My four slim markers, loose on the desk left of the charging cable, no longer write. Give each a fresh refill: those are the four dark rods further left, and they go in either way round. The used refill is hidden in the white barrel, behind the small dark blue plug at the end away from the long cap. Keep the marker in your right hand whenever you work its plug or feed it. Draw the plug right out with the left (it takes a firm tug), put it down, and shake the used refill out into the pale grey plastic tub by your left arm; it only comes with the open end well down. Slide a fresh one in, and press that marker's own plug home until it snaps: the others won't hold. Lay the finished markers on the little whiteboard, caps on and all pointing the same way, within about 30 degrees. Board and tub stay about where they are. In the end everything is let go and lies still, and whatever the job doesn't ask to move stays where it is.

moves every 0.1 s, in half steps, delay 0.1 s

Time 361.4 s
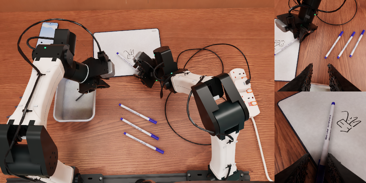C569 R499724354436567538553502585028 L477683326564577505509498400023

R480444423510494506500
R478444447512494507500
R476436453514494508500
R478438447515494509500
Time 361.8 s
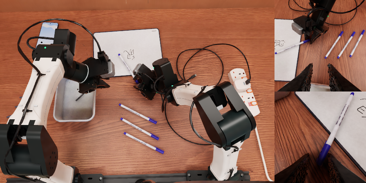C569 R500725341437569536552503585028 L477683326564577505509498400023

R478438431513492510500
R476438453514494511500
R475440455514494511500
R476440453514496511500
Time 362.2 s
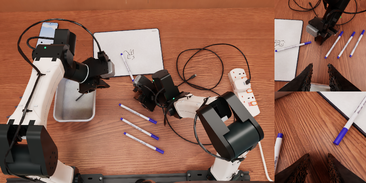C569 R500725329437570534551504586028 L477683326564577505509498400023

R476442446513494510500
R477440461514494511500
R477440472516496512500
R476442478515496514500
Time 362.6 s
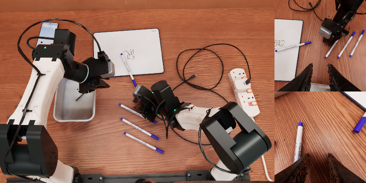C569 R500725319438571533550503587028 L477683326564577505509498400023

R475442483515496514500
R474442489513496513500
R475442492513496513500
R474442494515496514500
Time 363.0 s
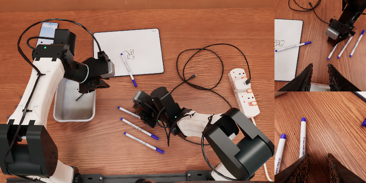C569 R500725314438572533550503587028 L477683326564577505509498400023

R475442495515494514500
R474442496515494514500
R473442495514494515500
R472442500514494515500
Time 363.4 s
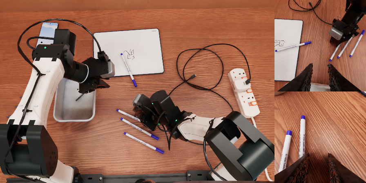C569 R501725311439572532549503587028 L477683326564577505509498400023

R474442505514496515500
R473442510515496514500
R473442510515494514500
R472442511515494514500
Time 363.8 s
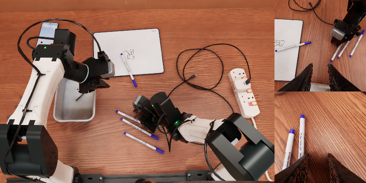C569 R501725310439572532550503587028 L477683326564577505509498400023

R472442511514494515500
R474446512512494514500
R479458511510496511500
R483470509507496509500
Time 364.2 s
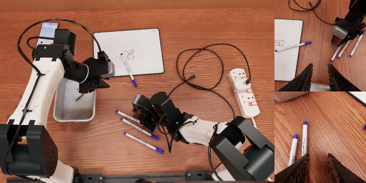C569 R499721310437569534549502587028 L477683326564577505509498400023

R486478508506496506500
R489484507504498505500
R490486508
R493490508
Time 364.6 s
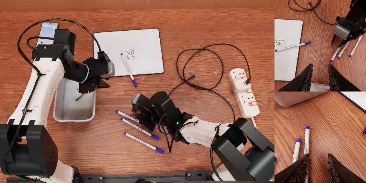C569 R498719311435567534548502588028 L477683326564577505509498400023

R495492504
R498496503
hold
hold
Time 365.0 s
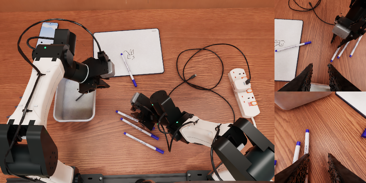C569 R497718311434566535548501588028 L477683326564577505509498400023

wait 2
R500504493500498500500
R497504486500496500500
R494506478500494500500
R496510475499494497500
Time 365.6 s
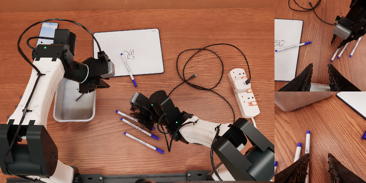C569 R496717311433566535547501588028 L477683326564577505509498400023

R499512474499494497500
R505516473498494496500
R509518477
R510520476498496496500
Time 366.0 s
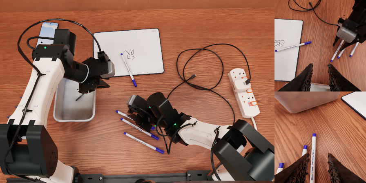C569 R494716309431564533544500590028 L477683326564577505509498400023

R511522474496496495500
R513524475496496495500
R515524479496498495500
R517524480496500495500
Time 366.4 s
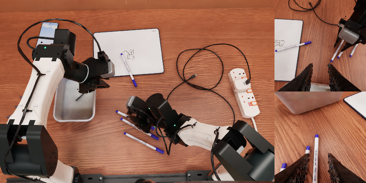C569 R493716308430564533542500591028 L477683326564577505509498400023

R516524481496500495500
R517524482494500494500
R516522484494500494500
R514518488496500495500
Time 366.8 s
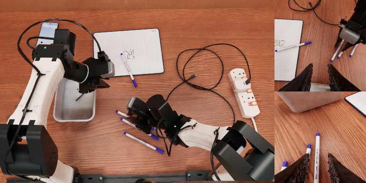C569 R494717307430564532542500591028 L477683326564577505509498400023

R510512492
R506508494
R503504499
hold
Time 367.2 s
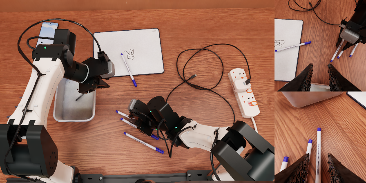C569 R495719306431566531542501591028 L477683326564577505509498400023

hold
R497510501500500500495
R492518502500502500495
R492522502499502497492
R496532500496502495494
R498532503
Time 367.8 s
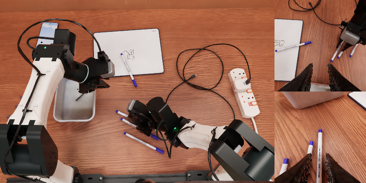C569 R494719305431565531541500591020 L477683326564577505509498400023

R499530506
R500528504
R501530503
R501530503
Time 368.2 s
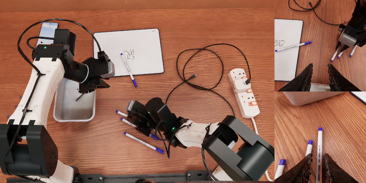C569 R493722306430565531541500591018 L477683326564577505509498400023

R503530502498504496500
R504526500498504496500
R504520500498506496500
R504518500498506496500
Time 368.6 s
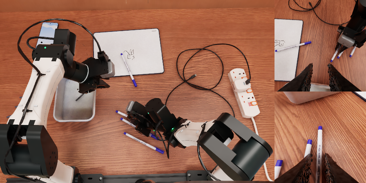C569 R493723306430565531541500591018 L477683326564577505509498400023

R503516502498504496500
R503516502498504496500
R503512502
R501506503
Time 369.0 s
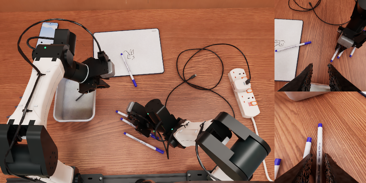C569 R493725306431566531541500591018 L477683326564577505509498400023

R501504503
hold
hold
hold
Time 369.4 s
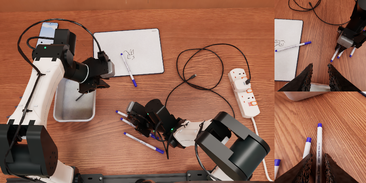C569 R493725306431566531542501591018 L477683326564577505509498400023

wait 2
R500504500500500500495
R500504500500500500495
R502504501498502499492
R503504499498502499493
R503502502499502497495
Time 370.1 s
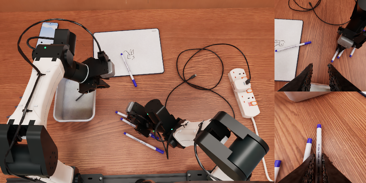C569 R493725306431565531541501591009 L477683326564577504509498400023

R505502503499502497495
R503502502501502498495
R505502503499502497495
R500490507502502501505
R496478511505502503500
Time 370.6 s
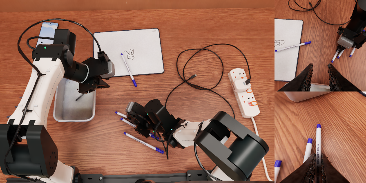C569 R492725305431565531542501591008 L477683326564577504509498400023

R489450522514502511500
R482422534524500519500
R482424531524500519500
R485414533536494514500
